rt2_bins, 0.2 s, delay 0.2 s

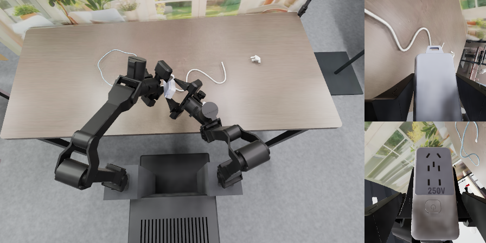R 338 -5 187, 68 72 12, -38 49 -79, 78. L 372 9 174, 50 -62 -61, 38 -48 79, 46. Camera -34 -29 837, 34 -2 -94, -3 -100 1

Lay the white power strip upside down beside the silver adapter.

0 127 98 126 113 127 108 30 121 137 118 155 109 111 159
